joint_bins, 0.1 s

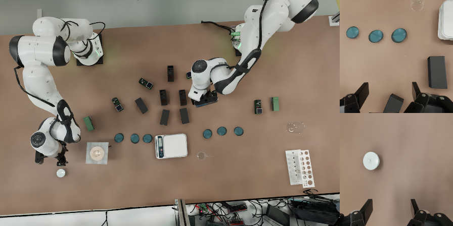R joints 5 24 -16 -120 16 160 64, 646 -647 117, 28 -6 -96, -96 -9 -27, 68. L joints -16 4 -35 -136 38 138 -86, 396 180 178, 34 17 -93, 17 -98 -12, 74. Camera 584 -39 1525, -11 1 -99, 7 100 0

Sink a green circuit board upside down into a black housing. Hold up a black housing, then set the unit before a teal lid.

134 127 123 125 126 129 138 198 124 131 128 128 135 129 118 216
